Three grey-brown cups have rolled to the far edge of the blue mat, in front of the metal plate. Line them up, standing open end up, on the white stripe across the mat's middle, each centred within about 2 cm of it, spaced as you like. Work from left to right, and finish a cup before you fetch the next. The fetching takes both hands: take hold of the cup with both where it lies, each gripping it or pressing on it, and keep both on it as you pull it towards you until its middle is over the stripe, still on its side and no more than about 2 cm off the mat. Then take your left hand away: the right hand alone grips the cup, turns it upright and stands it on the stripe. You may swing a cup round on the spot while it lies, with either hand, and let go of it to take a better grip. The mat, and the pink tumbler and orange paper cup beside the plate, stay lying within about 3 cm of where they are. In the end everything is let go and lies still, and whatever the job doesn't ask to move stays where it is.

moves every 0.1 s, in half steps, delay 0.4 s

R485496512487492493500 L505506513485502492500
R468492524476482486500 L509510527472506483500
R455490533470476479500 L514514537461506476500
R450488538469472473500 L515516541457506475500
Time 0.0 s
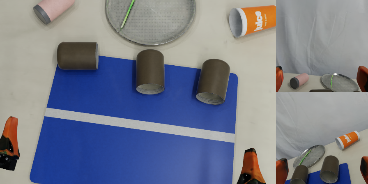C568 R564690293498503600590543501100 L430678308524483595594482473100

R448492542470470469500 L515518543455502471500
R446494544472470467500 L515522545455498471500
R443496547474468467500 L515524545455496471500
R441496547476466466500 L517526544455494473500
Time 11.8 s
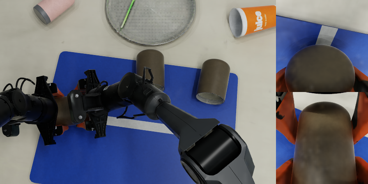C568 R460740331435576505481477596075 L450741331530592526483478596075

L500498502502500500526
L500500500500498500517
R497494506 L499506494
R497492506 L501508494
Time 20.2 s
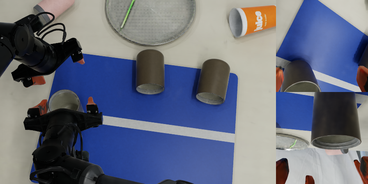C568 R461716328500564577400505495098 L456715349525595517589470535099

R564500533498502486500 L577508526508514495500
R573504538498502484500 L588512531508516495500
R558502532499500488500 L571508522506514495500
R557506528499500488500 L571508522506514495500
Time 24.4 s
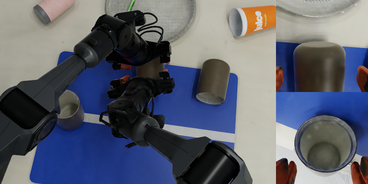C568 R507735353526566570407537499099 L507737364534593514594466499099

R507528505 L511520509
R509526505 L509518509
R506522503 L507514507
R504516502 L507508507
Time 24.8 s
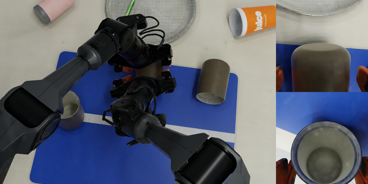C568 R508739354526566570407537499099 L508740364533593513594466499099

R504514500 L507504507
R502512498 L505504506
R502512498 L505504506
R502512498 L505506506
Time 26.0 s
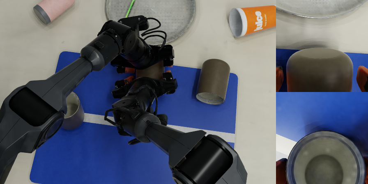C568 R509742355526567570407537500099 L509743365534593514594466500099

R500500500500500498475 L500500500500500500476
R500498500500500500486 L498500500500500500487
R500498500500500500486 L498500500500500500487
R500500500500500498486 L500500498500500500487
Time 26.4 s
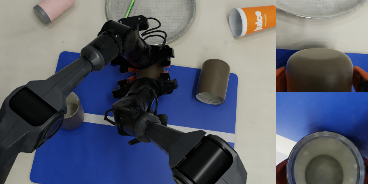C568 R509742355526567570407537500075 L509743365534593514594466500075

R498494484500500502490 L498494482500500504490
R496488466499500506490 L496488466501500508490
R493490438499500512490 L489490441502498514490
R491492420500500516490 L489492421500498518490
R493492434502502514490 L491492437502500514490
R495492434502500514490 L491492437502498514490
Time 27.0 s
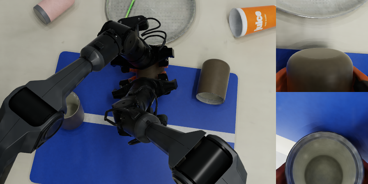C568 R509742354526567569407537500074 L509743364534593514594466501075

R492490430504498514490 L490490431502498516490
R493490438504498514490 L489490439502498514490
R492492443503500512490 L488492445502498514490
R492492449503498510490 L488492449501498512490
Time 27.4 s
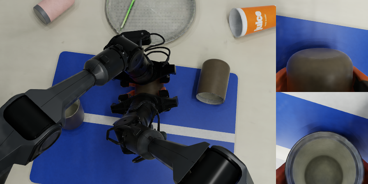C568 R508742342521570568404528501074 L508743352525596513597474500075

R493492453503498510490 L489492453501496510490
R495492458501498508490 L489494459501496510490
R494492466501498506490 L491494469501496508490
R495492472503498506490 L489494475501496506490
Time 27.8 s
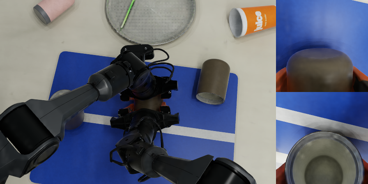C568 R507742333517571569402522501074 L508742343519597514598481499075

R495492474503498506490 L489494477501496506490
R495492476503498506490 L490494479501496506490
R496492478 L490494479501496506490
R494492479501498506490 L490494479501496506490
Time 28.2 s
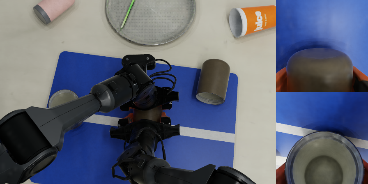C568 R507742327514571569402518502074 L507742337515598514599485498075

R494492483 L488494483501496506490
R495492489 L489494489500496504490
R495492492 L489494493
R495492494 L491494495
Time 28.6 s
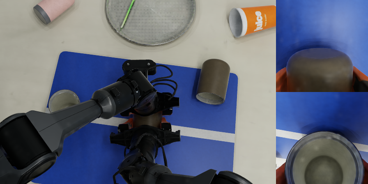C568 R506742324513571569401516502074 L507742333513598515599487498075

R497492494 L492494497
R497492494 L492494497
R498494496 L492496497
R498496498 L494498499
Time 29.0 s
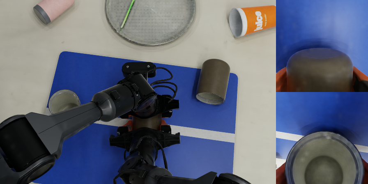C568 R506742322512572569401515501074 L506742332512598515599488499075

L496500498
hold
hold
L498502500498500502526
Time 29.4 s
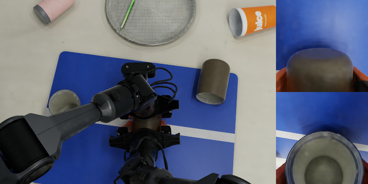C568 R506741322511572569401514501074 L506741332511598515599489500075

L500502500498500502526
L500502500500502500518
hold
hold
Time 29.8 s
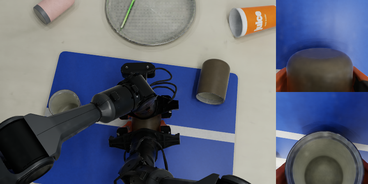C568 R506741322510572569401514500074 L506741331511598515599489501082

hold
hold
L498472498
L495442494
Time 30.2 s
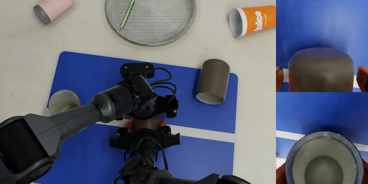C568 R506741322510572569401514500074 L506741331510598515599489501099

L491416491
L491426493
L480430500502506504500
L464432504503512508500
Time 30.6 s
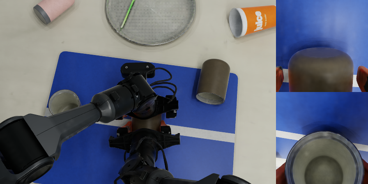C568 R506741322510572569401514500074 L506740331511598515599489500099

L453424509505514511500
L461438510505510508500
R494468503501500506490 L446440518509520513500
R487434507501502512490 L426438526514530519500
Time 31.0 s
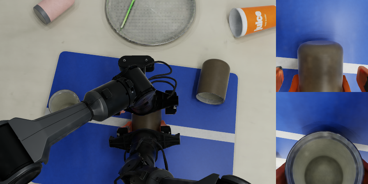C568 R506741322510572569401514500074 L504728330510598516599490497099

R475430515502502522490 L413442530517534522500
R466442520501504528490 L407452528515534523500
R470464517501502526490 L426468522510526519500
R477482511499530548490 L428476522510528519500
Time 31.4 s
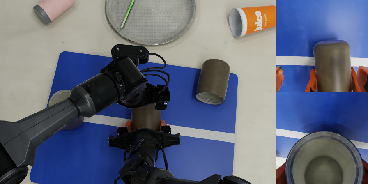C568 R505738322509572569401512501074 L497718332507598519599496487099

R484492504498558571490 L424478522512530521500
R488494503499558564490 L436482519512526517500
R488494503498564571490 L434484525514528517500
R488494503499572579490 L429486530516530516500
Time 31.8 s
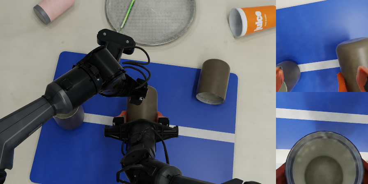C568 R502730324503571570400500504074 L485710336501597526595508469099

R490494503499562568490 L443488526513524513500
R490494503500566572490 L439492527514526515500
R490494501499572579490 L433496529516530516500
R490494501499560566490 L445498526513526513500
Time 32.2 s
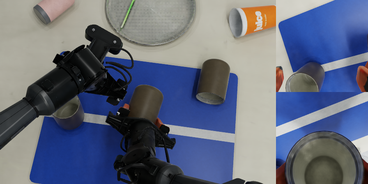C568 R501730324501572569417462541074 L472708339495594532586521453099

R490494501500564570490 L441504529513528513500
R490496501498566573490 L439506529516528514500
R490496501499560564490 L444508524513526513500
R490496501498568575490 L468502518509516507500
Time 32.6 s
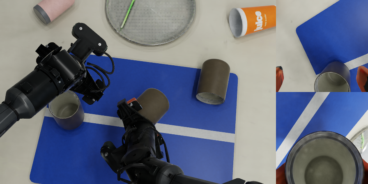C568 R501730324501572569453439564074 L462708342492592538576530443099

R490496501499580587490 L489496511506508501500
R490496501499594599490 L499494506
R490496501497598603490 L498494504
R490496501499598603490 L498496504
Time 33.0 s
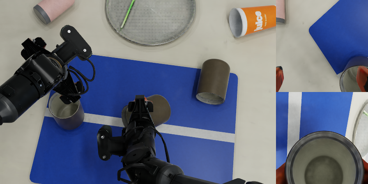C568 R501729325500572569508431572074 L452710346491589545563540434099

R490498501499598603490 L498496504
R475492509497568583490 L498496504
R462488516497536561490
R458486519498510538490
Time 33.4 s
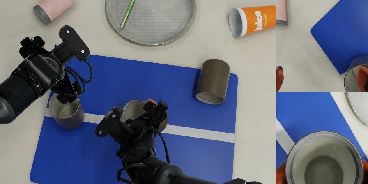C568 R501729325499572569575454548074 L452709346492588546563540433099

R464498516499502524490
R471510513498498516490
R475516511497498512490
R479518510497498508490
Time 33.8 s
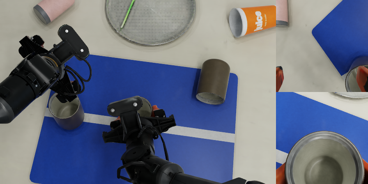C568 R498728326495572570597486521074 L452709347492588547563541434099

R479518510499498508490
R479516510499498508490
R481516508499498508490
R483512506499498506490
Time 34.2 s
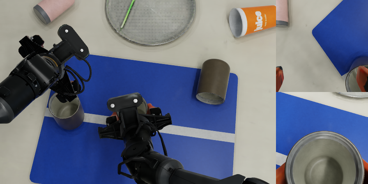C568 R495729328490572569598495520074 L452709347492588547563541434099

R487508505
R489504505
R489502505
R489502505
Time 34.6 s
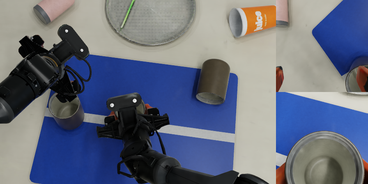C568 R494732329488572569598498520074 L452709347492588547563541434099

R490504503
R492504503
R496502500
hold
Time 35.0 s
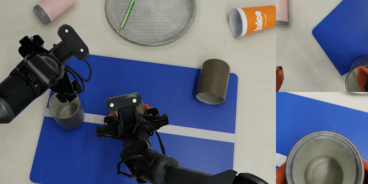C568 R493732329487572569598499520074 L452709347492588547563541434099

hold
hold
R500502500500500500526
R500502500500500500526
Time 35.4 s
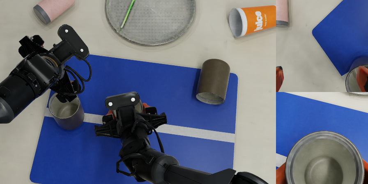C568 R492732329486572568598499520074 L452709347492588547563541434099

R500502498500500500518
R502504498
R502504498
hold
R502504498
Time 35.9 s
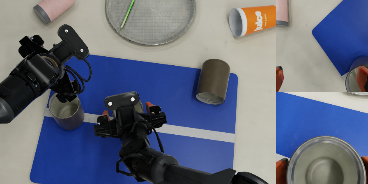C568 R492732329486571569598500521097 L452709347492588547563541434099

R504476483
R507448471
R510426461
R512442466
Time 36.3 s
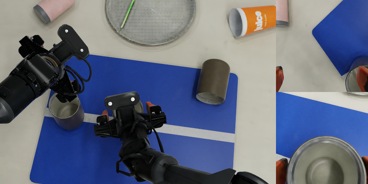C568 R492732329486571569598500521098 L452709347492588547563541434099

R535452488497508494500 L524498497502510504500
R557454506495516489500 L546498497503520508500
R572446516495520487500 L564496497505528510500
R578452532493524487500 L572498498505532511500
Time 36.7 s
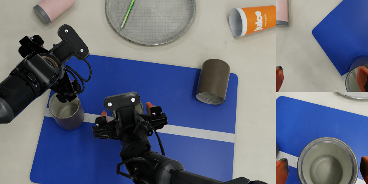C568 R492723325484571569598501521098 L452709347492588547563541434099

R579464540489526487500 L574502498505532513500
R579476544487526487500 L574504498505530513500
R558484530489518491500 L554504498503522510500
R558494530487518491500 L554504498503522510500
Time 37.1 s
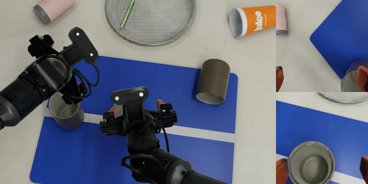C568 R499717327493573568599496514098 L458708346494587550555544429099

R562502535483520490500 L562506497503524510500
R573504542479522490500 L572506498505528511500
R556504530483516492500 L556508496503522510500
R555508528481514496500 L558508498505522511500
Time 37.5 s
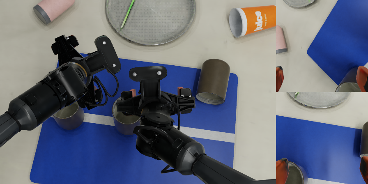C568 R510713334506577564600491502098 L469708345497585553540549423099

R560512532478516498500 L568510497505524511500
R569514541474518499500 L578510497507528513500
R551512529480514498500 L560510495505522510500
R551514527478512500500 L532508497505536524500
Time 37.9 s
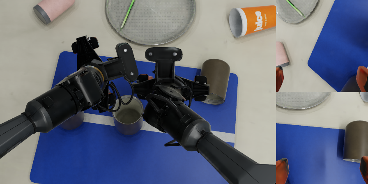C568 R521713342516582555599486491098 L479708345500583556526554420099

R554520530476512505500 L514506498504552538500
R564522537473512507500 L508504501503568550500
R549518525478508504500 L508506499502552540500
R547522525481506508500 L506506499502552540500
